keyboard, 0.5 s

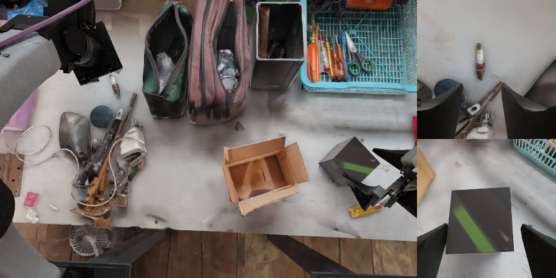R 310 599 62, -56 40 72, 78 -2 62, 87. L -250 608 279, -15 92 36, 92 -1 39, 47. Camera 692, -2 98 19, 100 2 0

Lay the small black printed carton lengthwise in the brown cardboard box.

R> a3 f19 w4 L> x1
